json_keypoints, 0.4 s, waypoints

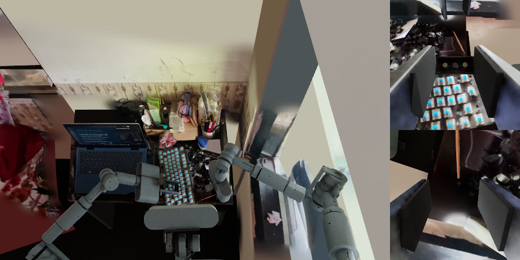R 460 -131 64, -1 1 -100, 95 30 -1, 46. L 462 53 124, 0 -81 -59, -100 0 1, 35. Camera 52 -25 1397, 48 -1 -88, -3 -100 0
{"right": {"points": [461.7, -131.9, 183.9, 428.8, -141.0, 64.3, 491.4, -121.0, 63.6]}, "left": {"points": [461.6, 150.4, 194.0, 434.1, 53.1, 123.7, 489.4, 53.4, 123.4]}}

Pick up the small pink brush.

{"right": {"points": [456.0, -100.0, 170.0, 424.5, -109.7, 50.1, 485.8, -88.7, 49.8]}, "left": {"points": [461.6, 150.4, 194.0, 437.2, 53.1, 123.7, 486.2, 53.4, 123.4]}}
